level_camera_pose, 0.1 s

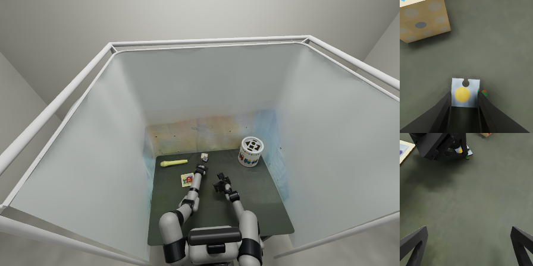R 134 1182 583, -41 62 67, 85 -1 53, 89. L 23 1231 729, 27 82 51, 88 1 -48, 28. Camera 1245, -1 72 69, 100 1 0
R534795396459562567585499553089 L506808432527582551588501452028

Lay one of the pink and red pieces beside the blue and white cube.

L506808432527582550588500452041
